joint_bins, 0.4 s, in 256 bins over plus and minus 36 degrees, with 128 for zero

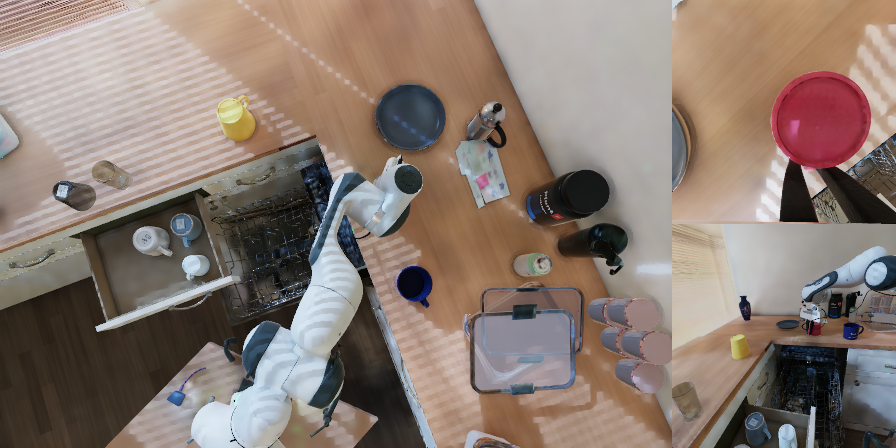R joints -10 38 3 -77 8 115 123, 724 -70 27, 0 17 -99, -100 -1 0, 13. Camera 450 -66 1333, 12 5 -99, 38 -92 0

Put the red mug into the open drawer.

132 102 132 117 126 110 115 0
